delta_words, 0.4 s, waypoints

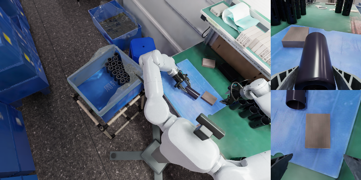R 590 936 401, -25 94 23, 67 0 74, 78. L 390 1015 500, 66 42 -62, -67 -2 -74, 51. Camera 1055, 0 90 44, 100 0 0

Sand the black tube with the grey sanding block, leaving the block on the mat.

R right 0 tipaway 0 open 1 L left 79 up 66 away 19 tipaway 10 ccw 8 tipleft 13 close 40
